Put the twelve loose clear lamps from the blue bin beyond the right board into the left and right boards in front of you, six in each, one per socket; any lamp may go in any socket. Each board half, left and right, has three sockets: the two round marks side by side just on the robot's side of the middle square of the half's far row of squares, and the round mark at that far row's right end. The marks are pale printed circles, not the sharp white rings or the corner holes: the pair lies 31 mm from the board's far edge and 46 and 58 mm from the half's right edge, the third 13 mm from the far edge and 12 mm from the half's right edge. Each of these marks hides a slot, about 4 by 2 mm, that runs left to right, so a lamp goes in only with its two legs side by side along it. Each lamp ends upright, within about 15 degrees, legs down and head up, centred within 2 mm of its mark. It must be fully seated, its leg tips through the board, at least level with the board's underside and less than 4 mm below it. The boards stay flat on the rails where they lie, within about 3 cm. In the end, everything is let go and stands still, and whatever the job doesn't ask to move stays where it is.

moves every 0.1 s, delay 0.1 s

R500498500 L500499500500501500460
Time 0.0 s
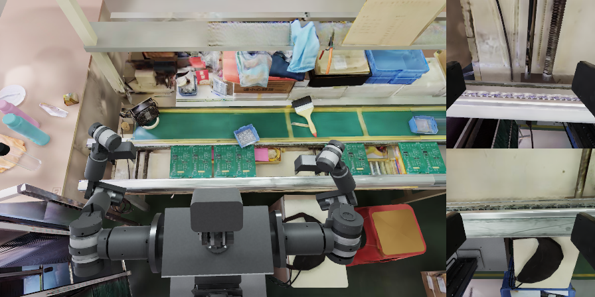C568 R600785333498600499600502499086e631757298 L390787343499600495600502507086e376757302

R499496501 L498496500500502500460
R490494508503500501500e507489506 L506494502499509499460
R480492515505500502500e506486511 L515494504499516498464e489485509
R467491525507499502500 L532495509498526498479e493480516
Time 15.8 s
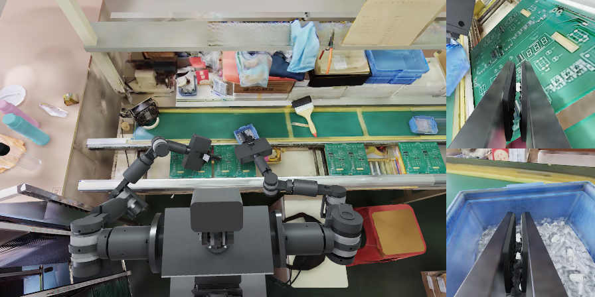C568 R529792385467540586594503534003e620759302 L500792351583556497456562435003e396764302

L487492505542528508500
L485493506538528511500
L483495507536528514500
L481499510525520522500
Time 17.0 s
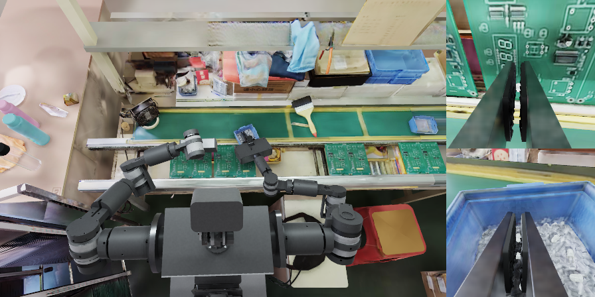C568 R529792385467540586594503534003e620759302 L479797361505599515400506496003e417739321

L498504500501500507500
L499503500501500504500
L500504500
L500503500
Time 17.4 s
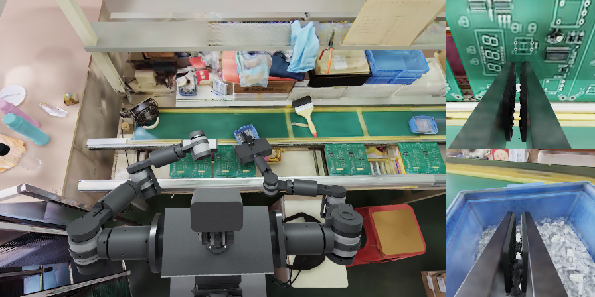C568 R529792385467540586594503534003e620759302 L479798361499599516400500496003e422740319

Le503505496
Le503505496
hold
hold
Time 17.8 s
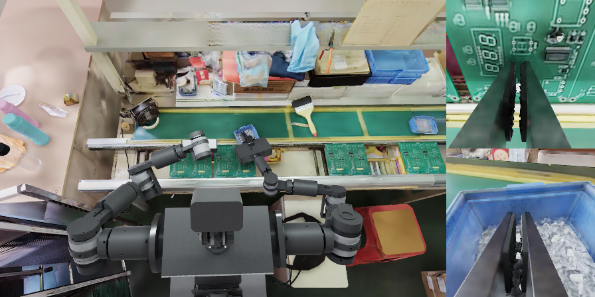C568 R529792385467540586594503534003e620759302 L478799361499599516400500496003e422741318

hold
L501500500
L503501500
L502501500
L501501500
Le503504496
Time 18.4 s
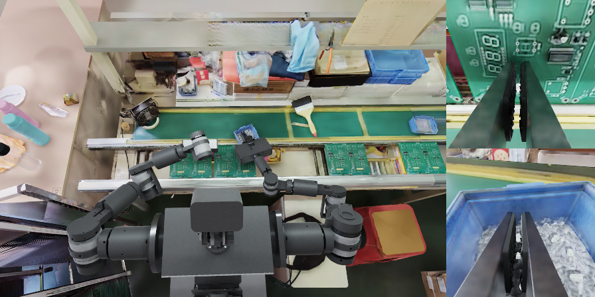C568 R529792385467540586594503534003e620759302 L479799361499599516400500496003e423742318

Le503504497
hold
hold
hold
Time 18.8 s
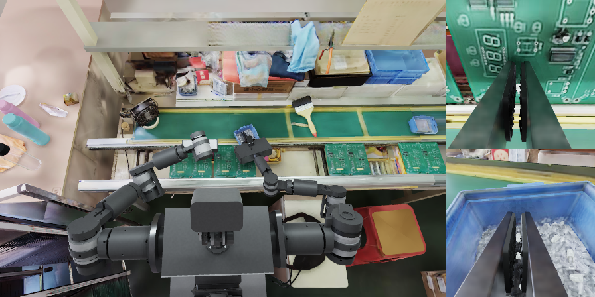C568 R529792385467540586594503534003e620759302 L479799361499599516400500496003e424742317

L500501500
hold
L500502500
L500503500
L500502500
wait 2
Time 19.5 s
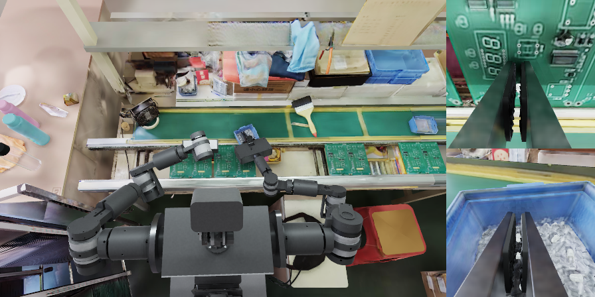C568 R529792385467540586594503534003e620759302 L479800361499599516400500496003e424743317

hold
L500500500500500500514
L500500500500500500508
hold
hold
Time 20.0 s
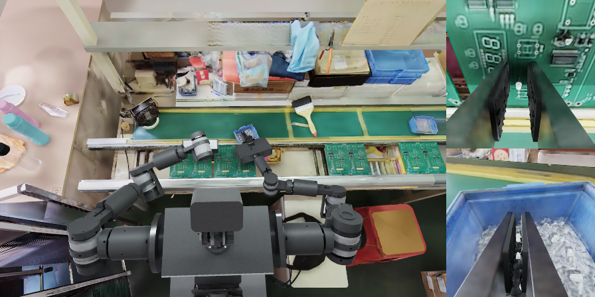C568 R529792385467540586594503534003e620759302 L479800361499599516400500496011e424743317

hold
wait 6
R500499500499500501500 L500498500
R500497500 L500497500
R500489500495504506500 L501495499
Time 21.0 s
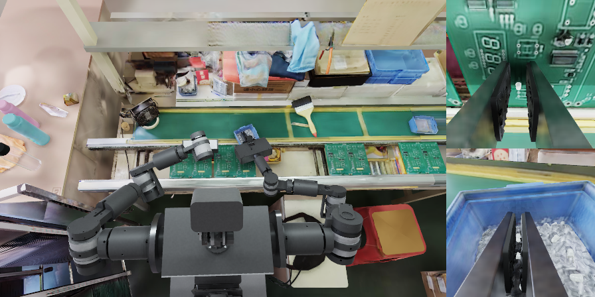C568 R529792385467541585594505534003e620758303 L479800361499599516400500496011e424742317

R500481500490507512500 L501493499
R499467500484512521500 L500491499499497497500
R499458499479518527500 L498489499498493495500
R494467495476522531500 L488488497494483488500
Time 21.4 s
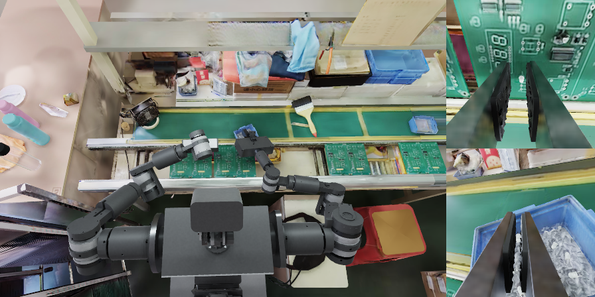C568 R530780385470552580592536511003e615758305 L479796361502599515400504491011e421744317

R489480492474525532500 L477489495490473483500
R486497489474528531500 L470489495485468481500
R483508488474529530500e449513496 L469489494482467480500
R483513487475531527500e449510493 L468489494480468481500e461514492
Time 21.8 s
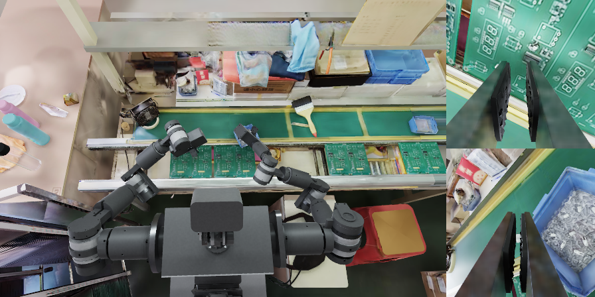C568 R525776381473568569560567457003e598759307 L469790359527596502419524446011e410750314

R482513486475533526500 L469488493478468482500e462511492
R482513486477535524500 L469488494477470484500
R482513486477536522500 L471490494475472486500
R482513486478537520500e468487505 L480495496480480490500
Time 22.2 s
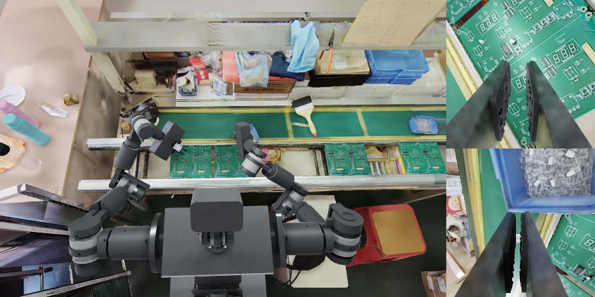C568 R518783375479582553501554416003e579760305 L456785356552585489458514410011e400755310

R483512487478539519500e474484508 L488499497486487493500
R485512488479540515500 L495502498493493497500
R483512487479541514500 L498503500498497499500
R483511487481542511500
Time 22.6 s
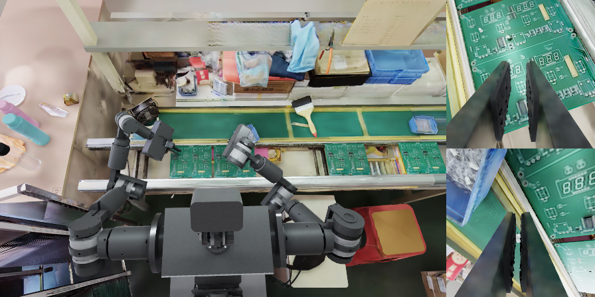C568 R511788369485593535438519423003e569752309 L453786355559580485470505405011e397757308

R485511488481543509500
R486512489483543506500
R486513490484542504500 Le495498501
R491513493488532502500 Le495498501
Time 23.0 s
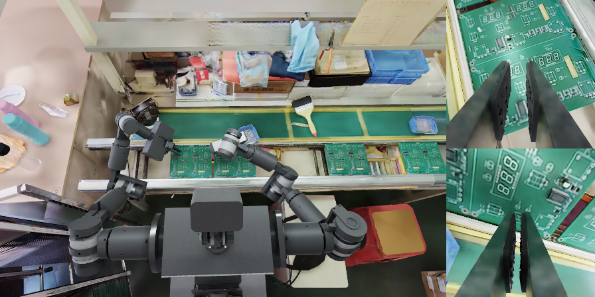C568 R505794363493599516403497477003e566739317 L453786355559579486471505404011e397757308

R496512497492523501500
R499509499496512501500
R500505501
R500502500
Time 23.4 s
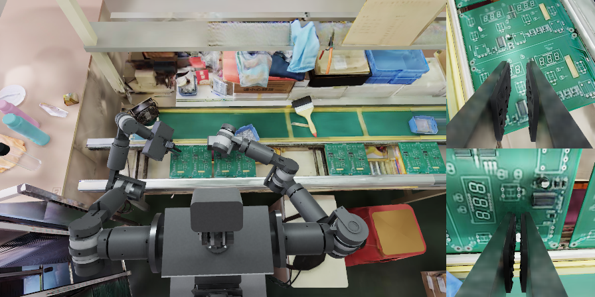C568 R504798363494599510400494498003e565732320 L453786355559579486471504404011e396757308

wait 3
R501501500
R502501500
R501502500
R500503500
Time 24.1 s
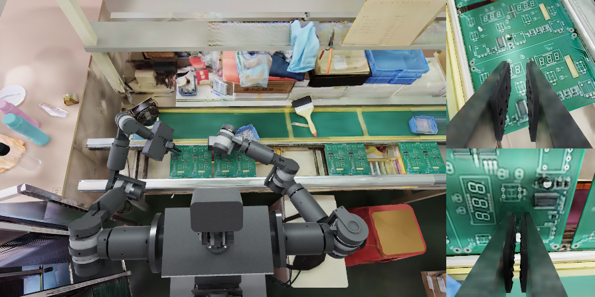C568 R505799363494599510400494498003e566732320 L453786355559579486471504404011e396757308

R500502500
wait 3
R499501499
R498501498
R499502498
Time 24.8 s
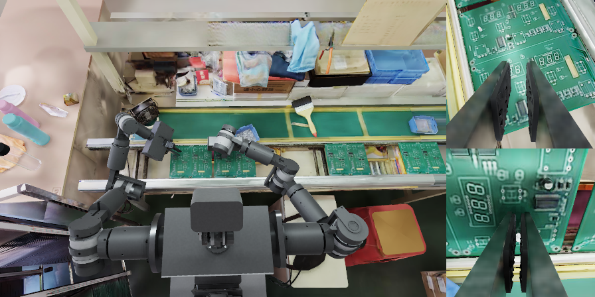C568 R505799363494599510400495497003e566733320 L453786355559579486471504404011e396757308

R499502499
R500502500
hold
hold
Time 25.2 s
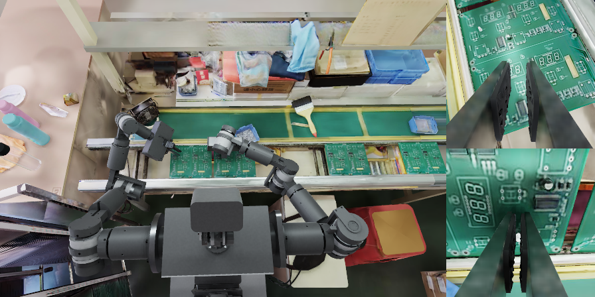C568 R504799363494599511400495497003e565733320 L453786355559579486471504404011e396757308

hold
R500498499
R500496498
R499498499
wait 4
R501500501
R500501502
R500501501
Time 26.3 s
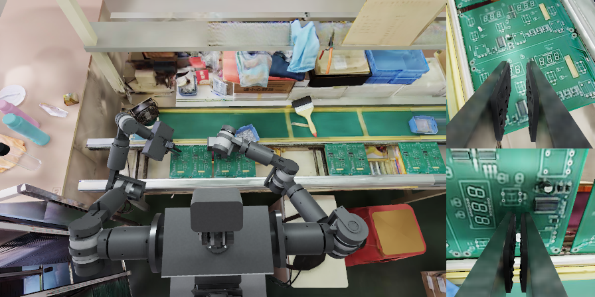C568 R505799363494599510400495498003e565733320 L453786355559579486471504404011e396757308

hold
hold
hold
hold
R501501501
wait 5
R499501500
hold
hold
hold
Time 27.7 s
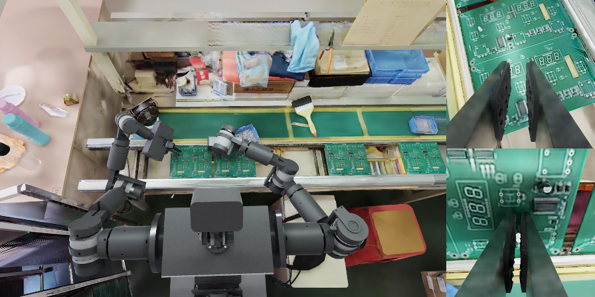C568 R504800363494599510400494498003e565733320 L453786355559579486471504404011e396757308

hold
R500500500500500499514
R500500500500500500507
hold
hold
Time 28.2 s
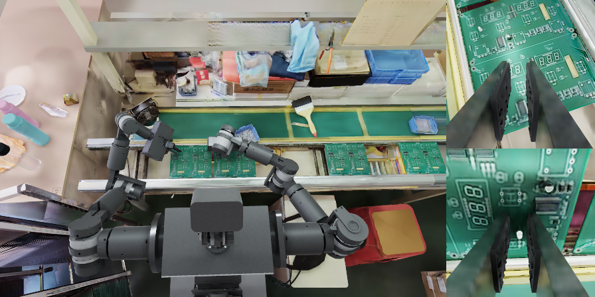C568 R505800363495599510400495498010e565732320 L453786355559579486471504404011e396757308

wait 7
R500498500
R500496500
R501494499
R501493498
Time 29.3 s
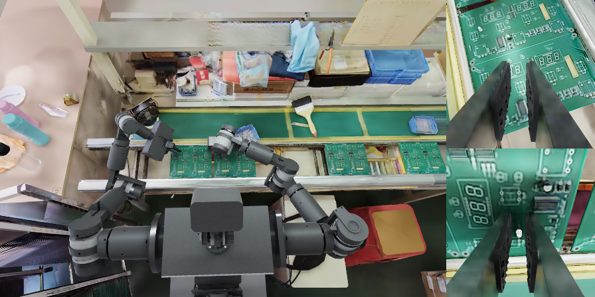C568 R505799363494599510400495498010e566732320 L453786355559579486471504404011e396757308

R501486499502492498500
R501479500504485497500
R507478505507469494500
R513479510510455491500
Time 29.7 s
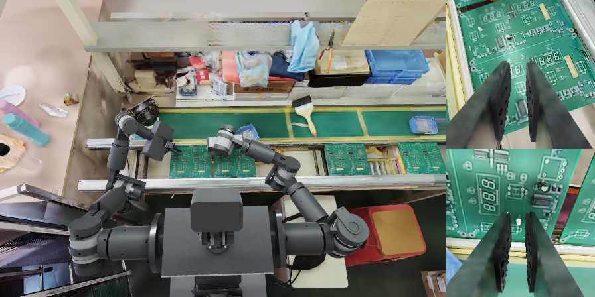C568 R506791363496599515404500471010e568730322 L453786355559579486471504404011e396757308

R518484513511452489490
R521489515511451487490
R522491516510451484500e518505503
R522491515510451483500e517508501
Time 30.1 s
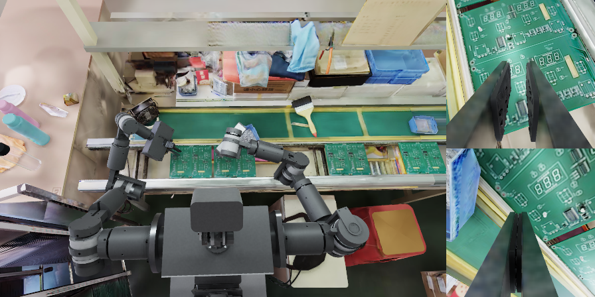C568 R514785370499596529452524416000e576728326 L453786355559579486471504404011e396757308

R521492514510452481512
R522492516510453479512
R521491515509453477507e518502502
R522490515508454476500e517506500
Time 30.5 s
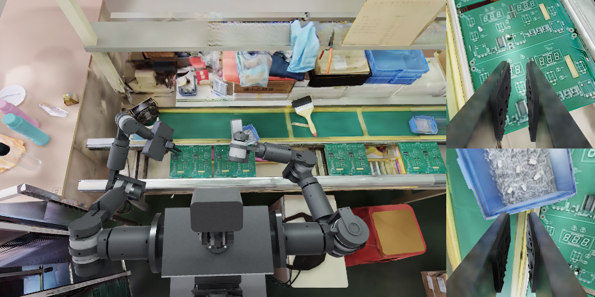C568 R522781376501591542530540414012e584728327 L453786355559579486471504404011e396757308

R521492514507455474500
R521493515508456473500
R516508512507458472500e516508498
R512522508507460471500e513516494
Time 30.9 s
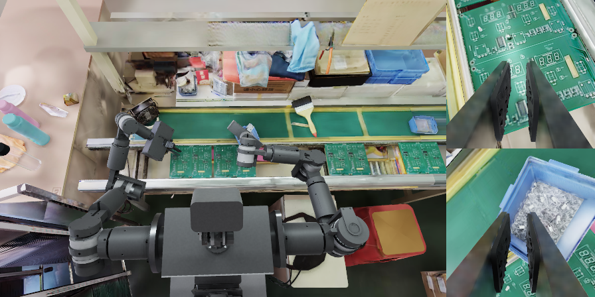C568 R530780382504583555589522460012e591729328 L453786355559579486471504404011e396757308

R506521503504475482500
R503512501502490492500
R500508500501494495500e497517493
R500509500501494495500e496522490
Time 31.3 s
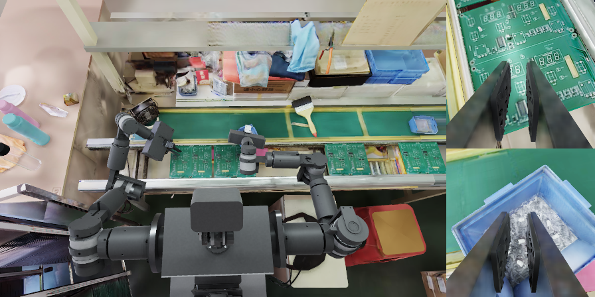C568 R531787382505580560599505486012e594734326 L453786355559579486471504404011e396757308

R500510499501494495500
R500508500501493494500
R499506500500496497500
R500505500e496519490
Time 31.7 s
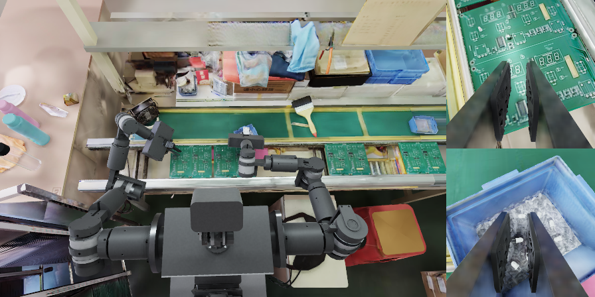C568 R531790382505579561600498494012e593739323 L453786355559579486471504404011e396757308

R500503500e496518490
R499503498
hold
hold
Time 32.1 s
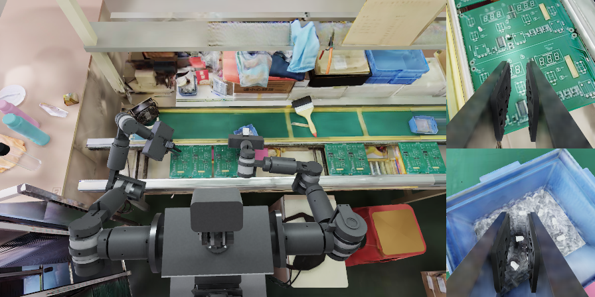C568 R531791382505579561600498494012e592743321 L453786355559579486471504404011e396757308

R500501501
R500502501
R500505500
R500506500e496514491
R500504500e496513492
R500502499
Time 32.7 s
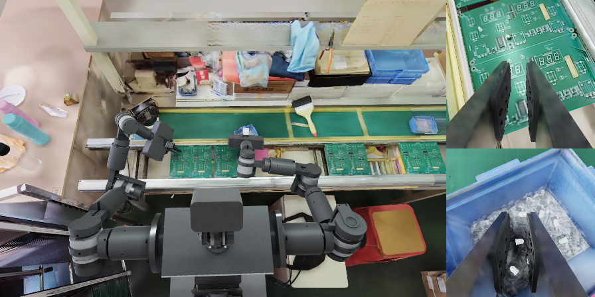C568 R531793382505579561600498494012e592745320 L453786355559579486471504404011e396757308

hold
hold
R500499500
R500498500
R500499498
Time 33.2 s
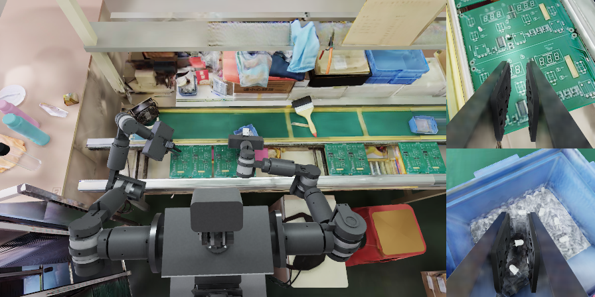C568 R531793382505579561600498494012e591747319 L453786355559579486471504404011e396757308

R500500496e497508494
R500501497e496510493
R499503499
hold
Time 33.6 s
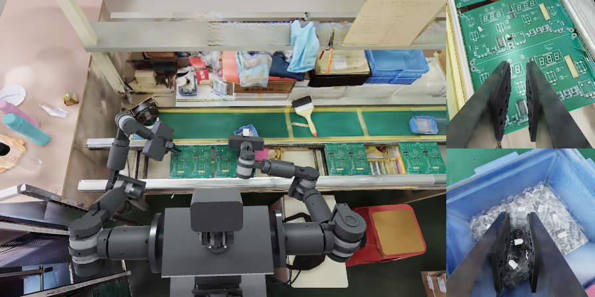C568 R531793381505579561600499494012e591748318 L453786355559579486471504404011e396757308

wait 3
R500499500
R500498499
R499498497
R498499496
R498501498
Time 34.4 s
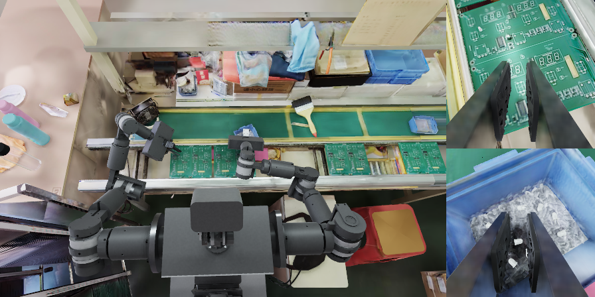C568 R531793381505579561600498494012e590749317 L453786355559579486471504404011e396757308

Re497506496
Re498505496
hold
hold
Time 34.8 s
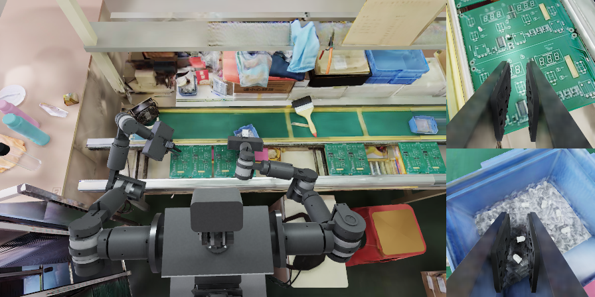C568 R530793380505579561600499494012e589750316 L453786355559579486471504404011e396757308

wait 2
R501500500500500500495
R500500500500500500495
R500500500500500500495
R500500500500500500495
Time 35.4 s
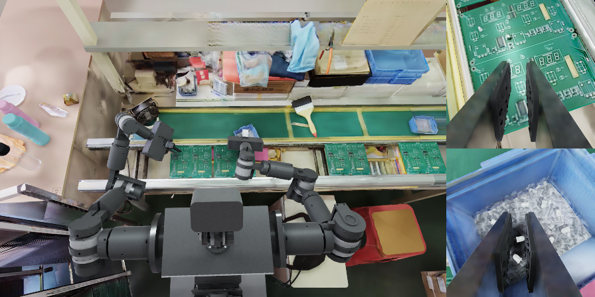C568 R530793380505579561600499494009e589750316 L453786355559579486471504404011e396757308

R500500500500500500495
R500500500500500500508
hold
hold
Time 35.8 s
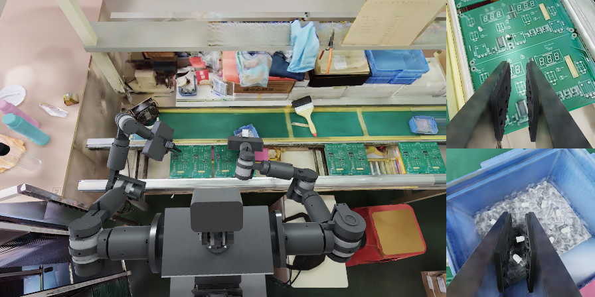C568 R530793380505579561600499494009e589750316 L453786355559579486471504404011e396757308

hold
R500499499
R500497500500501501500
R500488500499508506500
R500479500498515511500
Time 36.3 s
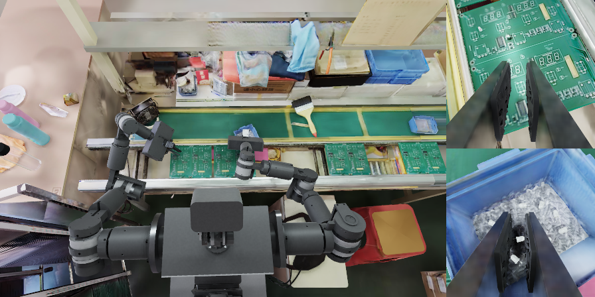C568 R531791380505580560599502489009e588750317 L453786355559579486471504404011e396757308

R497471497497526519500
R494467493495536526500
R487481486495540527500
R482497481495542527500
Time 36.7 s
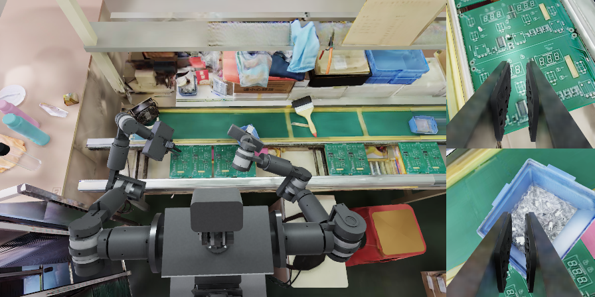C568 R529779378505585553576531443009e579748316 L453786355559579486471504404011e396757308

R480507477494544526500
R480510476493545525500e476502490
R479511475493545523500e484496496
R480511476494545521500
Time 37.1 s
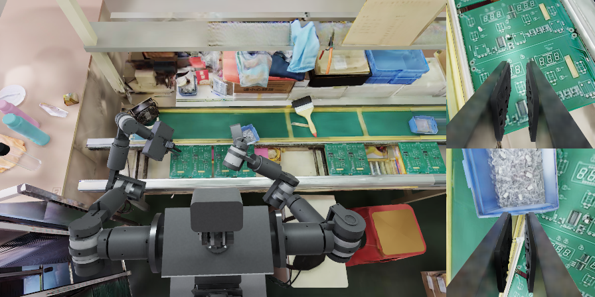C568 R521783367503591540506540409009e569749312 L453786355559579486471504404011e396757308

R480511477494546519500
R481511477493546518500e499485510
R481510477493547516500
R481510478493547514500
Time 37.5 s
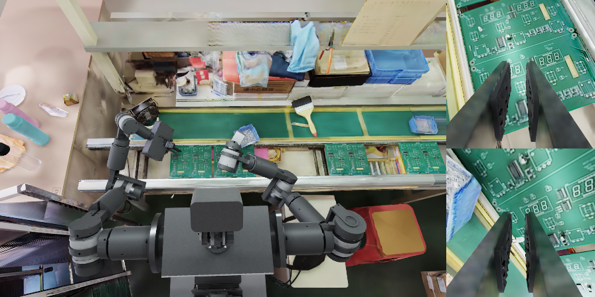C568 R513788357503596528434523428009e567745314 L453786355559579486471504404011e396757308

R481510478493547513500
R483511479493546511500
R487514485494538508500
R491516490495530506500
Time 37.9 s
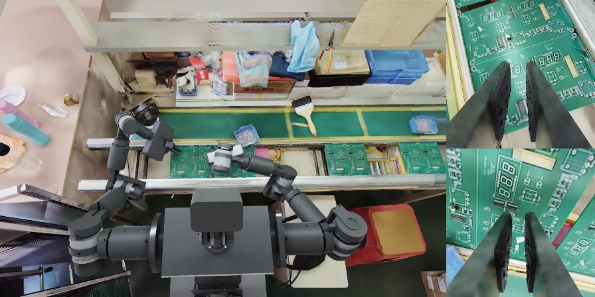C568 R506793349502599517401504484009e565740316 L453786355559579486471504404011e396757308

R496516495496523504500
R499515498497517503500
R500511499498509501500
R500507500
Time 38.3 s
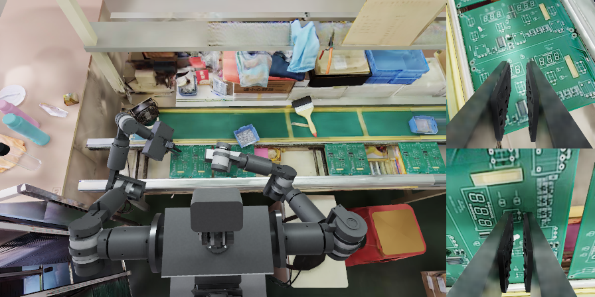C568 R505799347501599512401500511007e565740316 L453786355559579486471504404011e396757308

R500500500
R500500500
hold
hold
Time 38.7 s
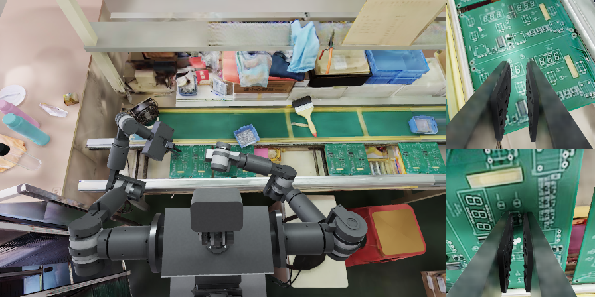C568 R505800347502599512401500511007e565740316 L453786355559579486471504404011e396757308

hold
R500500500500500500514
R500500500500500500505
hold
hold
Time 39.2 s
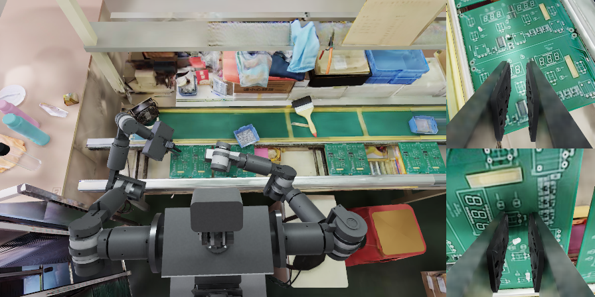C568 R505800347502599512401500511012e565740316 L453786355559579486471504404011e396757308

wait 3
R500499500
R500497500
R499491500499503501500
R499486500498507502500
R501490504494522507500
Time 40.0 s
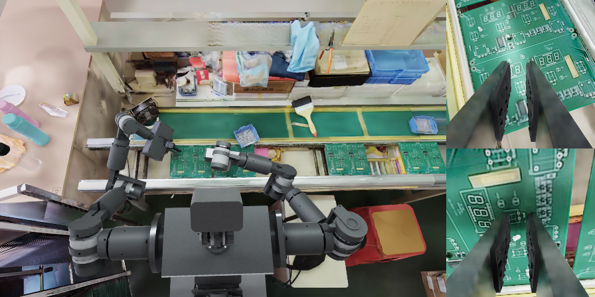C568 R505797347501599510401499516012e566739317 L453786355559579486471504404011e396757308

R502496506490535511500
R503500508486541510500
R503502508484544509500
R502503505487535507500
